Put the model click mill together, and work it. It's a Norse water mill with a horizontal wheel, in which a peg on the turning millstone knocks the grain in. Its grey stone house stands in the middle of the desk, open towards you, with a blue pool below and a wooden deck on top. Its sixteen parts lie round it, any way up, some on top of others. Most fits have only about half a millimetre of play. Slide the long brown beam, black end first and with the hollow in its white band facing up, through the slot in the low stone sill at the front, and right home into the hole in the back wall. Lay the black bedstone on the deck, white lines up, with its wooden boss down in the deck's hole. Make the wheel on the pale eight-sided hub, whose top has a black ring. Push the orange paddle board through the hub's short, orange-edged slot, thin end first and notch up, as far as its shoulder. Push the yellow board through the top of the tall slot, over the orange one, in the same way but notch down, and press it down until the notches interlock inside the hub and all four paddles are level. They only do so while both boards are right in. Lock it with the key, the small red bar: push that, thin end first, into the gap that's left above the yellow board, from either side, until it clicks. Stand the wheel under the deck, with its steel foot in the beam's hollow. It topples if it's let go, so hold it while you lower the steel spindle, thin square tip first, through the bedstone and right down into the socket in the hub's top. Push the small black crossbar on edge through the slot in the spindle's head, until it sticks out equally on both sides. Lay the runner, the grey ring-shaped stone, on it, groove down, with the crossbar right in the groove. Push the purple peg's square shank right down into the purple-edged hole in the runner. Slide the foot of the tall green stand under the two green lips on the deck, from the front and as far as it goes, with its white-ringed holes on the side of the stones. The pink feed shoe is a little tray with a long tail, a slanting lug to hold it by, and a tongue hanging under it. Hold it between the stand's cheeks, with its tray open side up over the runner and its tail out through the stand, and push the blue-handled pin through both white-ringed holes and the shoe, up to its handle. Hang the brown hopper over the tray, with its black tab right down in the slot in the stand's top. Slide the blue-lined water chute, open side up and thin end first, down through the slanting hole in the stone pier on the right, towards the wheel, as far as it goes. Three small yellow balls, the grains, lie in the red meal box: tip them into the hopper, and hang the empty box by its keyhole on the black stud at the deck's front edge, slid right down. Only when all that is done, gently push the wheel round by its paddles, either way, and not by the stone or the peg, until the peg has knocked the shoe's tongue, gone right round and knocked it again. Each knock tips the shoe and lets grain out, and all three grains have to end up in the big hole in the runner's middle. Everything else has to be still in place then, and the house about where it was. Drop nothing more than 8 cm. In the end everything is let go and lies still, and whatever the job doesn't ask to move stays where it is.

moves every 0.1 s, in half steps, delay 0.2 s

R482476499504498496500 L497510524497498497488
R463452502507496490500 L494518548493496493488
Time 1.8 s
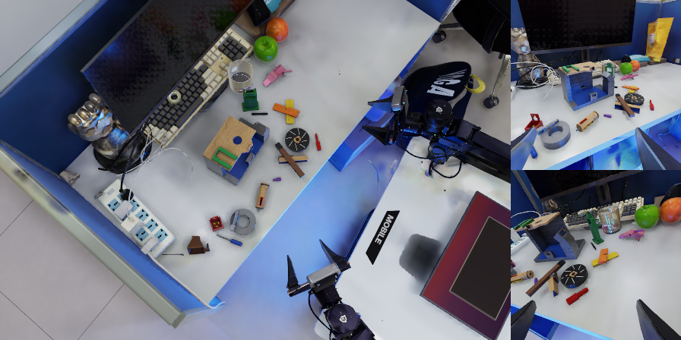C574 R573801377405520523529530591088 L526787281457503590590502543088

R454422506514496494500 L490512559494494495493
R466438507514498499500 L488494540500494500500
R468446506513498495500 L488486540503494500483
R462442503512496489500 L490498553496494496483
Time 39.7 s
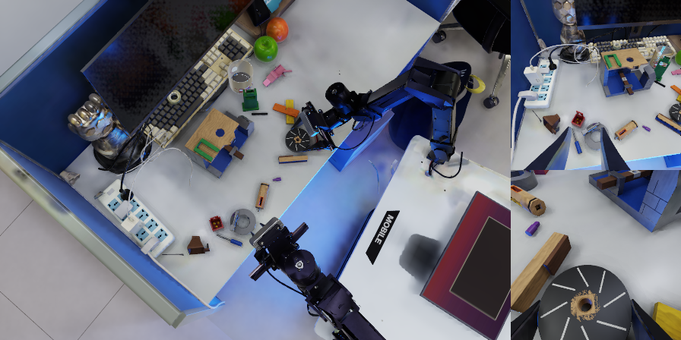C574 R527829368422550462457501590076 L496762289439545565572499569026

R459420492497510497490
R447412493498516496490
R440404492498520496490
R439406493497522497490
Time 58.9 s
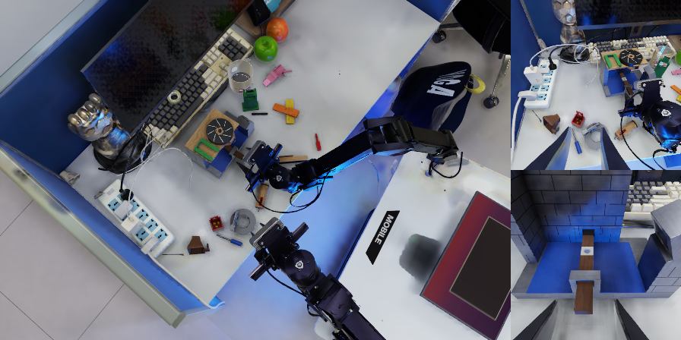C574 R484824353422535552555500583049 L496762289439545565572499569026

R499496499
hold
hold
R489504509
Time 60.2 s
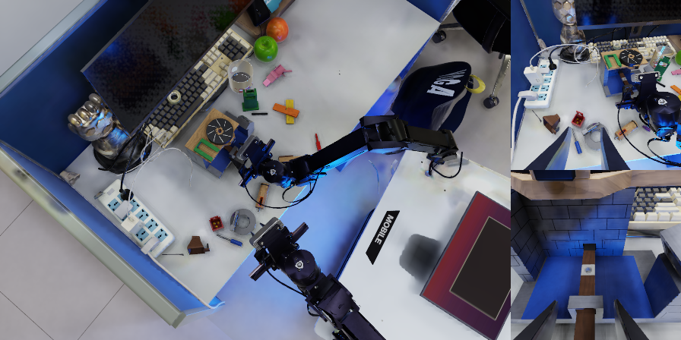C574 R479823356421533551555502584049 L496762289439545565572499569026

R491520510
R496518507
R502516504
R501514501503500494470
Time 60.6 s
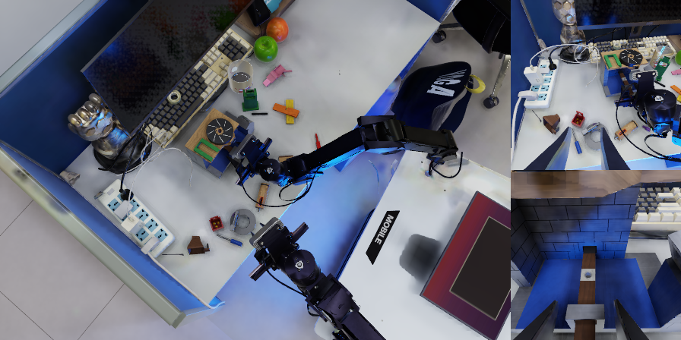C574 R477824358421533551555502584049 L496762289439545565572499569026

R501514501501500496470
R503514503501500496483
R503514503501500496487
R503514503501500496487
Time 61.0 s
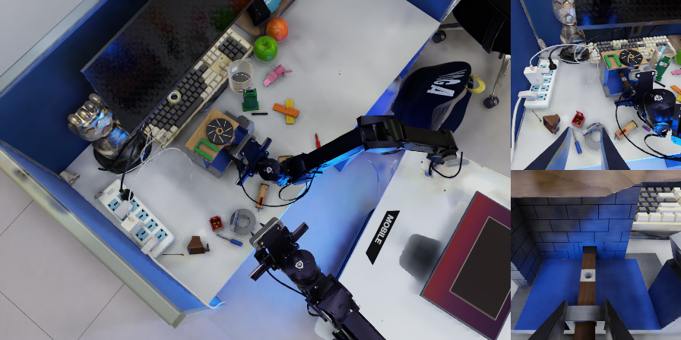C574 R476824358421533551555502584032 L496762289439545565572499569026

R503514503503500497487
R503512503
R501510501
R501512501
R501512501
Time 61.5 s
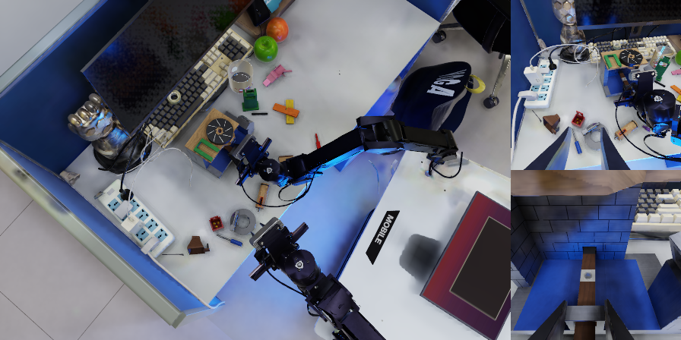C574 R476824358421533552555501584032 L496762289439545565572499569026

R503512500
R503510500
R501510501
R503510500
R503510500
R503510500
R503508500
R503508500
R503508500
R503508500
R504506496
R504504493503498497490
R507510493503498494490
R510516492502498491490
R516518488502498491490
R523520483504496490490
R527520482502496491490
R530518482502498491490
R532518480501500490490
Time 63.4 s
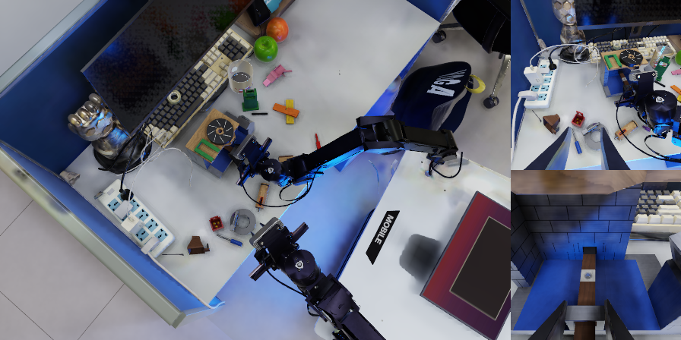C574 R477824358420532551554501584032 L496762289439545565572499569026

R533518479501500490490
R534518477501500490490
R534518477502500491490
R534518477502500491490
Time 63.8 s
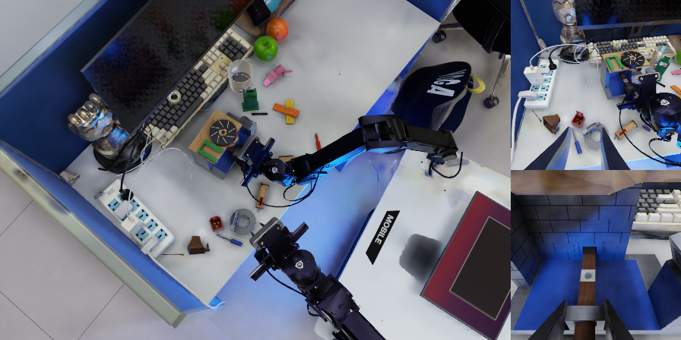C574 R479824357419532549552501585032 L496762289439545565572499569026

R534518477501500493490
R534518477502500491490
R534518477501502490490
R534516477501502490490
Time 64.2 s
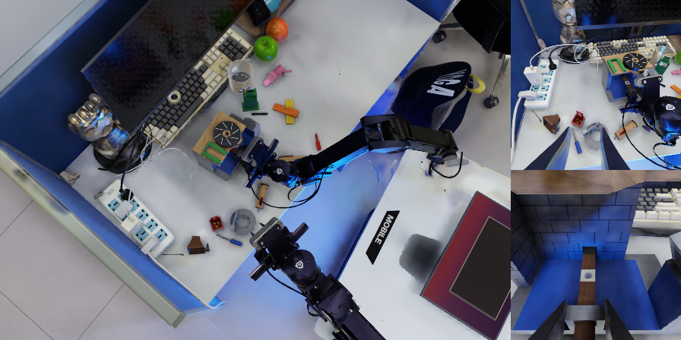C574 R482824356419532549552501586032 L496762289439545565572499569026

R536516476502500491490
R536516476502500491490
R534516477501500493490
R534516477502500491490
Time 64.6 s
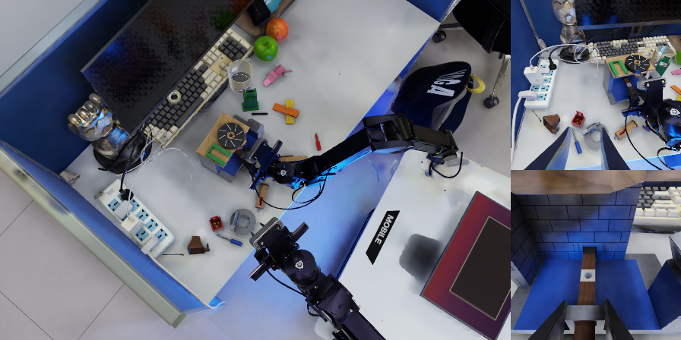C574 R485824355419532548551501586032 L496762289439545565572499569026

R533516476501500493490
R527516479501500493490
R523516480502500491490
R515510487500500494490
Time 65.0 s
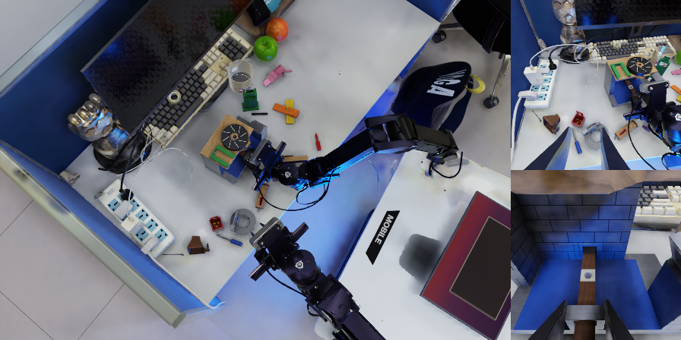C574 R488824354418532548551501586032 L496762289439545565572499569026

R511502491500502497490
R510498492499502499490
R505492494499502501490
R505494494
R505494494
R505494494
R505494494
R507494495
R507494495
R505496494
R505496494
R507494495
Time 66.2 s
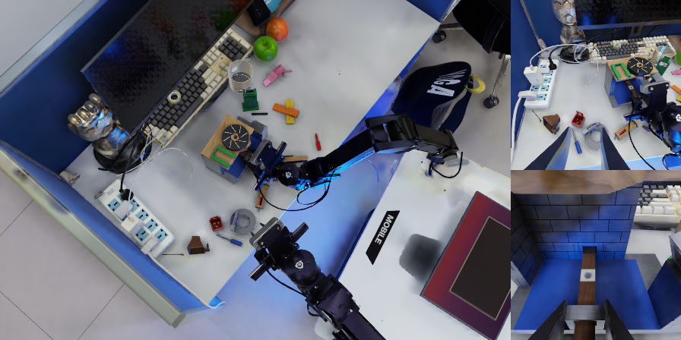C574 R488824354418532548551501586032 L496762289439545565572499569026

R505494494
R505496494
R507496495
R505494494
R502504491500498497490
R501512487501494496490
R502516477501490493490
R504520466500488492490
R508520461500488492490
R510522453498488490490
R513520453500488492490
R515520451498488493490
R512520454498488493490
R508520456498486493490
R505514467498490493490
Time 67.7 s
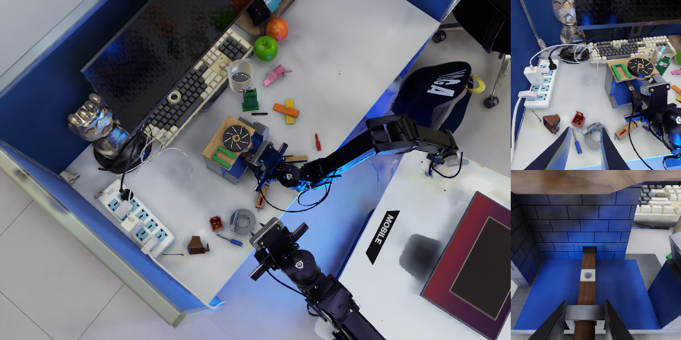C574 R489824353419532549552501586032 L496762289439545565572499569026

R504510474500492494490
R502508480498494496490
R502506483500494497490
R502504489
R501502493501496499490
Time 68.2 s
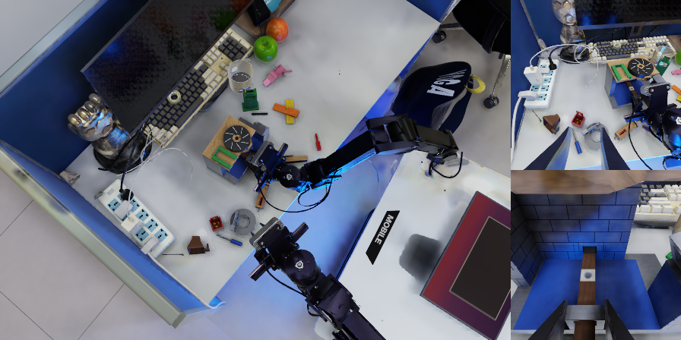C574 R489824353419532549552501585032 L496762289439545565572499569026

R500500497500498500490
R500496503500500500490
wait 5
R499498499500500500516
R500498500501500501516
R497492500500500503511
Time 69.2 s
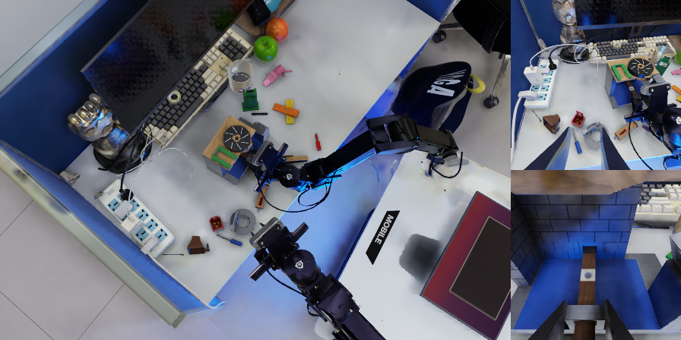C574 R489824353419533548551500586034 L496762289439545565572499569026

R492484500499502507500
R492484500499502507500
R496488502500502506500
R499494501
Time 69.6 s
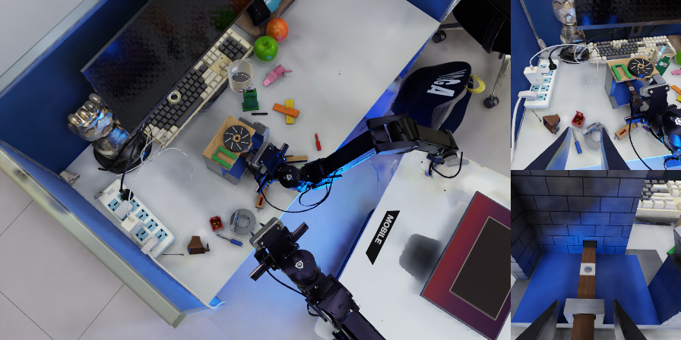C574 R489825353419534548551500586046 L496762289439545565572499569026

R518490489
R536486476499500501500
R544480470
R543476474
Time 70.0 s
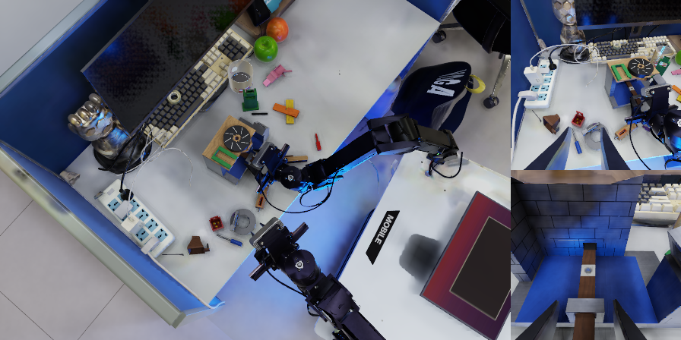C574 R491824351419533548551500586046 L496762289439545565572499569026

R548466498500500500500 L493522502494508497500
R550452516500498497500 L483542504487516496500
R548446527500496497500 L482556508484524497500
R547450526498492496500 L486548509486526498500
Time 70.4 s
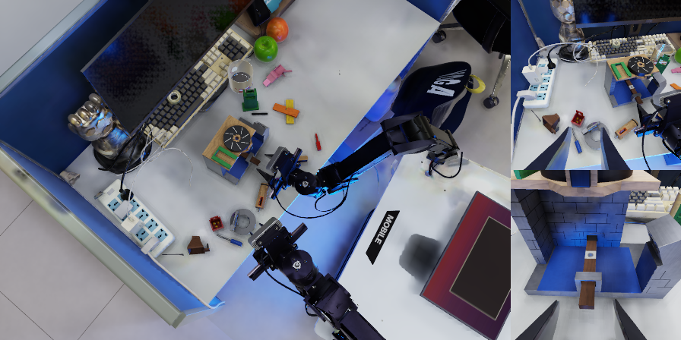C574 R500819348418533547550500587046 L495765289441547565574500567026

R545454528500490494500 L489540509486526498500
R544452529500490494500 L489536509486526498500
R529472518500492494500 L495522506490518499500
R531474517500492494500 L496522504490518499505
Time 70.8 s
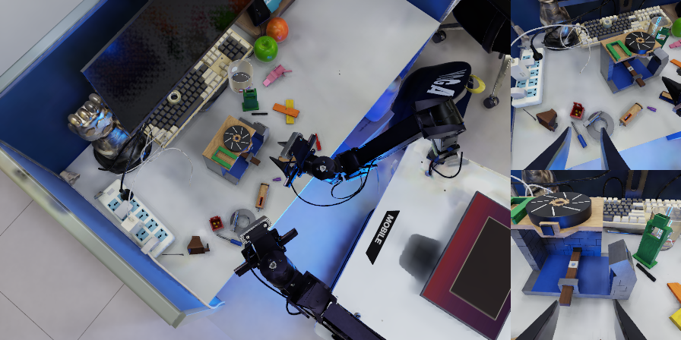C574 R509807353417534544547501588046 L492774290452556568583503556026

R539468522500490492500 L493526505489520498505
R544452529498488493500 L492536503486524495500
R528472517500490494500 L497524503491518498500
R529478516500490492500 L499522504491518498500
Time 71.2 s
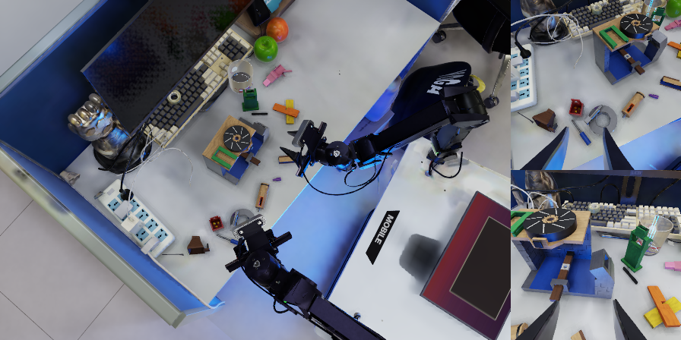C574 R516799358416536540543501590046 L489780291460562568589506546030

R538470521498488490500 L496524504490522496500
R544454529498488493500 L494534503486524495500
R529476516500490492500 L500522503490518496500
R530480514500490492500 L500520503491518495500
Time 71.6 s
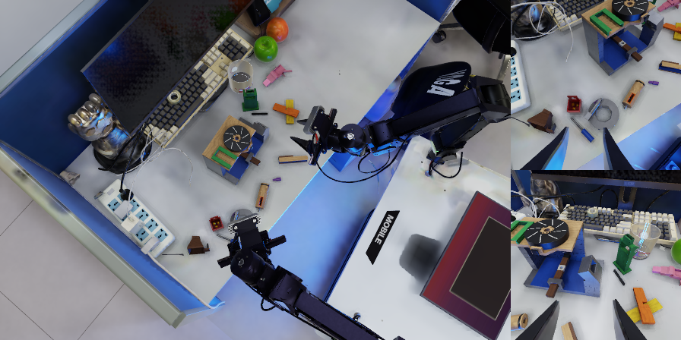C574 R522790363414538535538502593046 L487785291470567568593507535030

R538470521500488492500 L497524503488520495500
R544452526498488493500 L497534503487522494500
R529474516498490493500 L503524503491518495500
R530474514498490493500 L500522503491518495500
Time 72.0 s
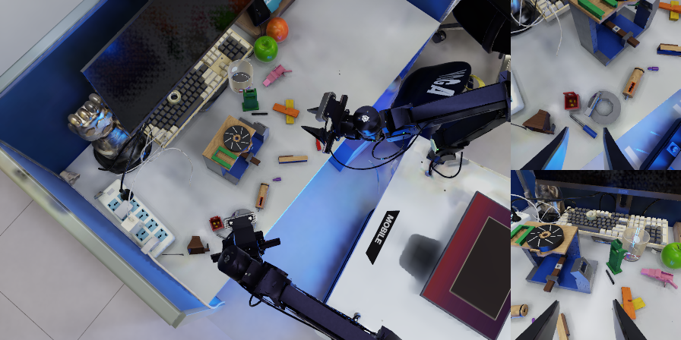C574 R529782368414540530533501594046 L485790292478573565597507524030

R538466521500488492500 L497526503488522495500
R542450525498488493500 L496534502487524494500
R527472511500490494500 L503522500491518495500
R530478511498490493500 L503522503491518495500
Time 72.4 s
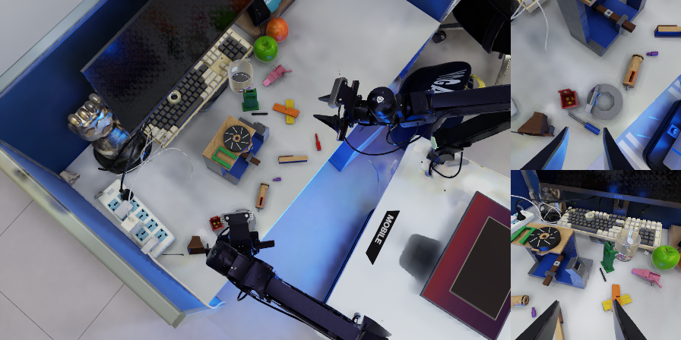C574 R536774372413543525529502596046 L483795292487578561599506513030

R538468521498490493500 L499528504490520493500
R544450526498490496500 L499538501487522491500
R529472513498492496500 L504524498493516493500
R511496497497492494500 L500532500488522495500
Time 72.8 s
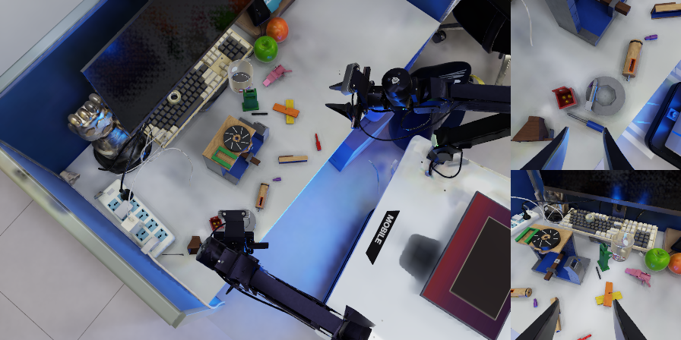C574 R542766377413544522525501597046 L481800293496583556600504501030

R501508493498494496500 L493540505484526494500
R498504496 L499542501485522492500
L504534501490516493500
L503526503493512496500
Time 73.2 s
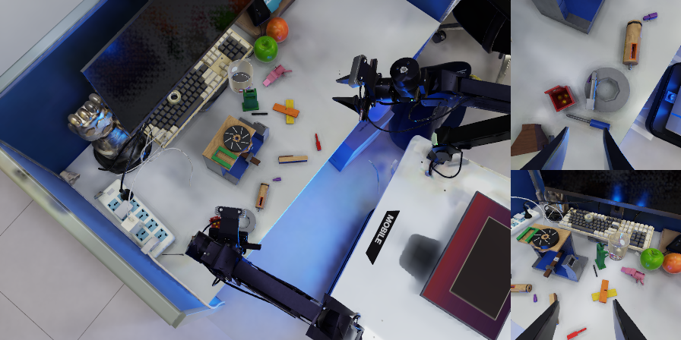C574 R545763379413546520523501597046 L479807293505587549599501488030

L503526503493510496500
L504522501494508495500
L504518501496508496500
L506516500496506496500
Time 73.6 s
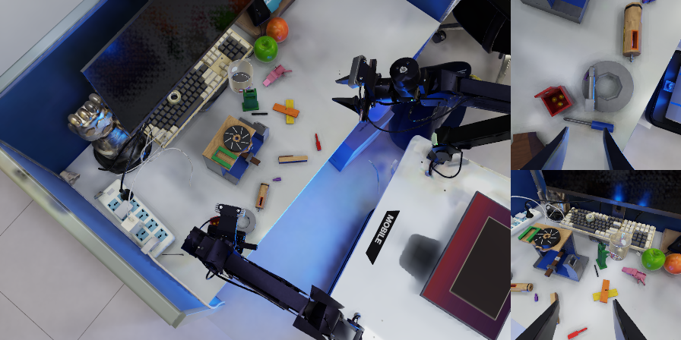C574 R545764378413546519522502598046 L478812294509589545598499481030

L506514500496506496500
L506514500497506494500
L506514500497506494500
L507508498497504494500
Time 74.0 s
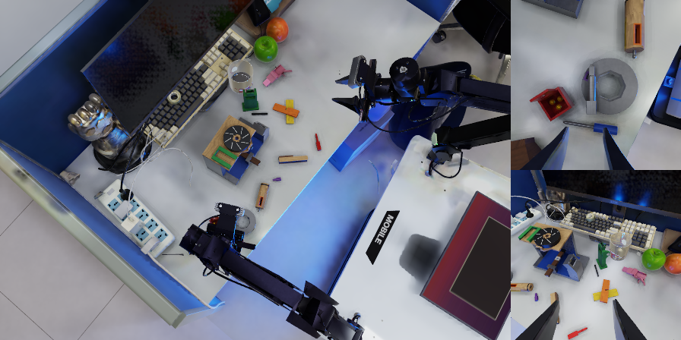C574 R545764378413546519522502598046 L477815295511590543597498477030

L508502497
L510500498
L510500498
L510500498
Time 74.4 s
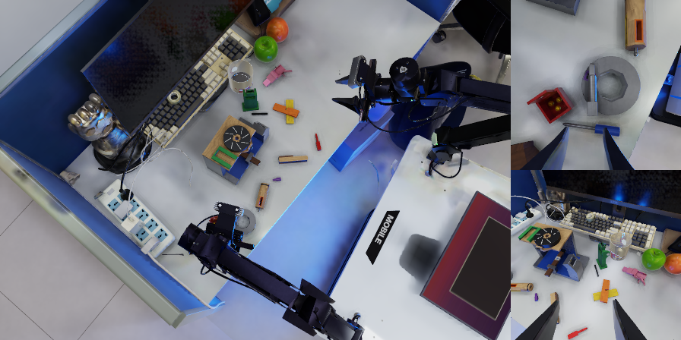C574 R545764378413546519522502598046 L477817295513590542597498476030

L508500497
L507500498
L504500498
hold
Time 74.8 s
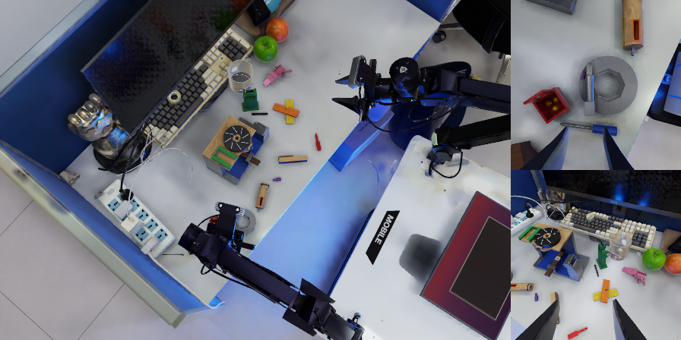C574 R545764378413546519522502598046 L477817295514590541597496476030

hold
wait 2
L505514510499498504500
L506526517497496506500
L502520515496496507500
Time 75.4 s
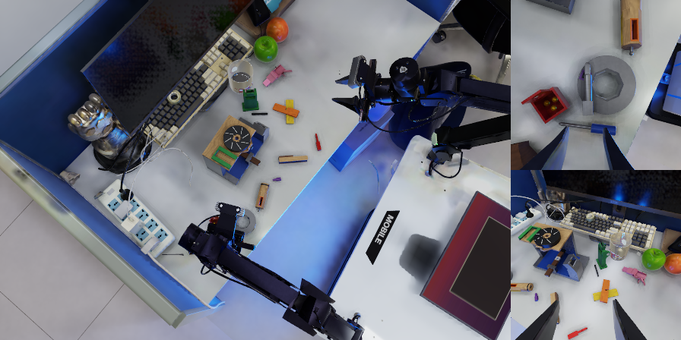C574 R545764378413546519522502598046 L478817295514590541597496475030

L495514512499496507500
L495516506
L495516506
L495514506
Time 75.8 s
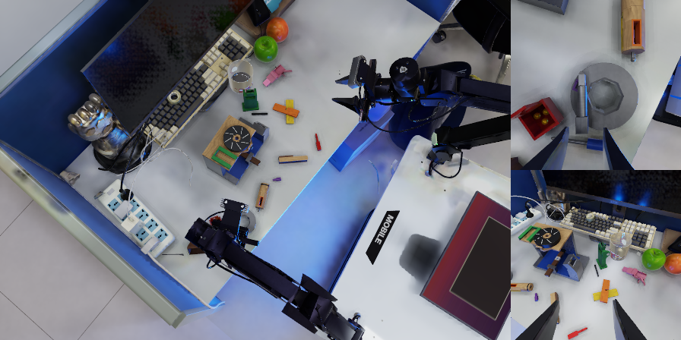C574 R545764378413546519522502598046 L480822298512591540597497476030

L496514504
L497514503
L497516503
L497516506
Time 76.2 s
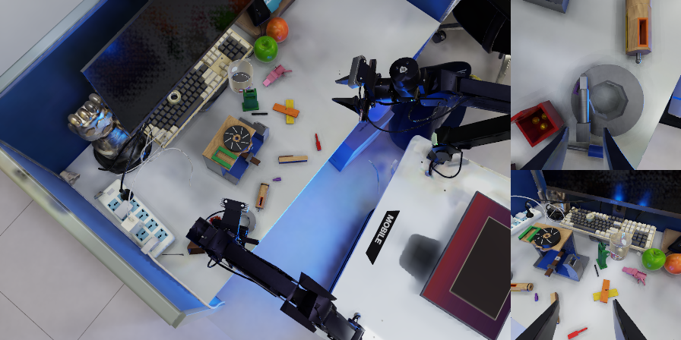C574 R545764378413546519522502598046 L480824299512591540597498476030

L497510503
L497506500
L496504499499498501469
L496502499499498501469
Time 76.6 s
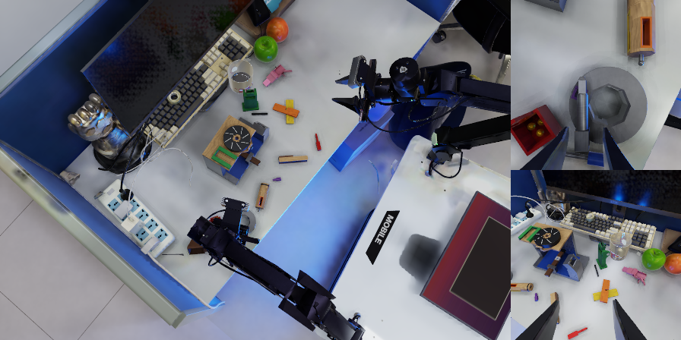C574 R545764378413546519522502598046 L480826300512591540597498476030

L496502499499498501483
L496502499497498500489
L496502499499498501489
L497502497499498501489
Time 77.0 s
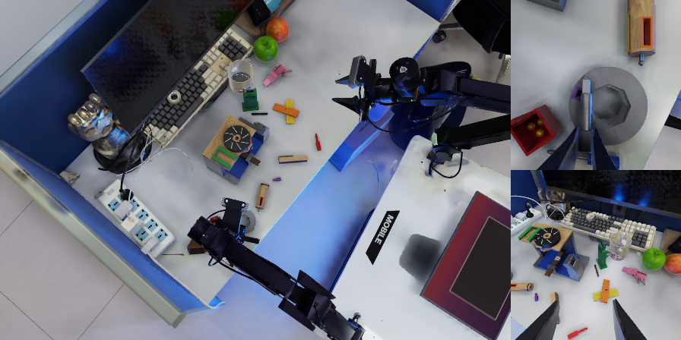C574 R545764378413546519522502598046 L480826300511591540597498477012

hold
hold
hold
hold
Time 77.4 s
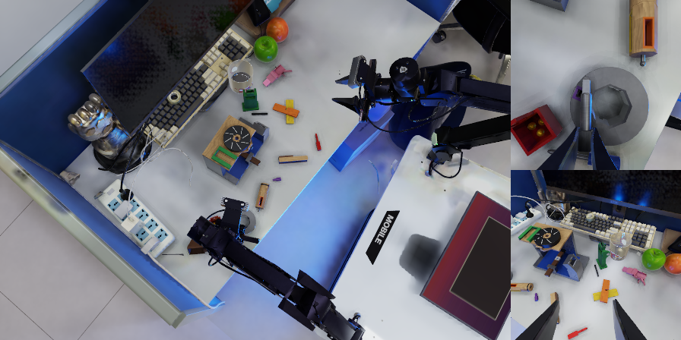C574 R545764378413546519522502598046 L480826300511591540597498477012

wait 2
L501482501
L504462501501498499490
L526448510
L546442523506502497490
L564450534506502497490
L572462533504502496490
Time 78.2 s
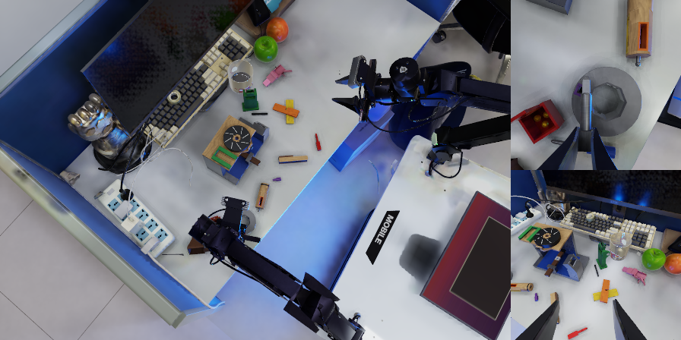C574 R545764378413546519522502598046 L481821300509592539598500478012

L565466532506500497490
L561470537506500497490
L563472541507500498490
L566474544507500495490
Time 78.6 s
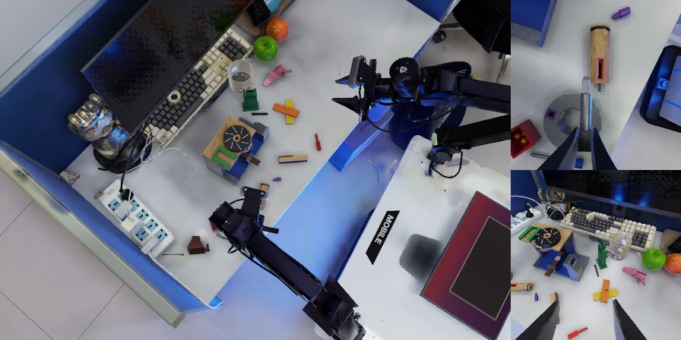C574 R545764378413546519522502598046 L493815305510592539597499477012

L561480552507500495490
L555486558506500497490
L554490560507500498490
L547496564507500498490
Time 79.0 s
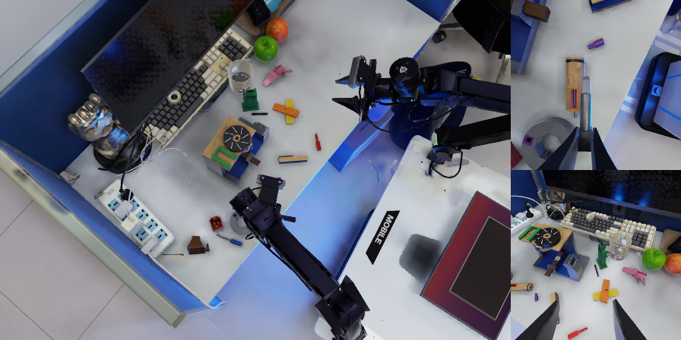C574 R545764378413546519522502598046 L505813313510591539597500477012

L542502570507500495490
L539502570507500495490
L533502573506500497490
L529506575506502497490
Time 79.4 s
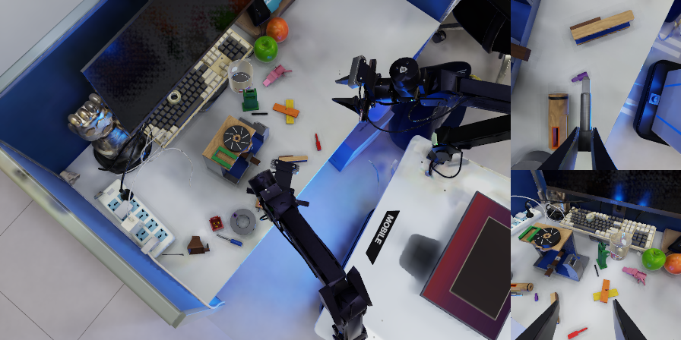C574 R545764378413546519522502598046 L513814324509591540597501476012

L528510574506502497490
L526510572506502497490
L525510577506500497490
L525512574506500497490
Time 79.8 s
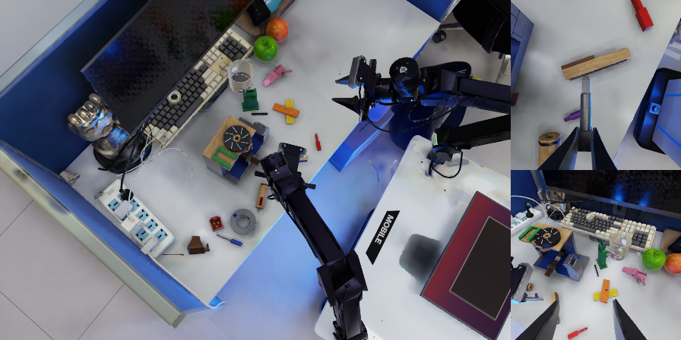C574 R545764378413546519522502598046 L518818337509591541597501476012

L526514572506502497490
L523512567506502497490
L520508559504502496490
L518504546504502496490
